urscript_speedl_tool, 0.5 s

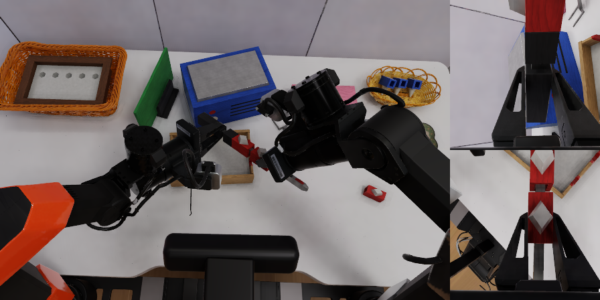R 81 553 231, -50 84 19, 72 28 64, 20. L -2 589 308, 73 26 63, 1 91 -40, 22. Camera 744, 2 91 41, 100 -2 0

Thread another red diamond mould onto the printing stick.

speedl(in_tool([0.005, -0.001, 0.004, -0.01, 0.01, 0.01]), a=5) # right
rq_move(162) # right
speedl(in_tool([0.000, 0.001, 0.000, 0.00, 0.00, 0.00]), a=5) # left
rq_move(255) # left
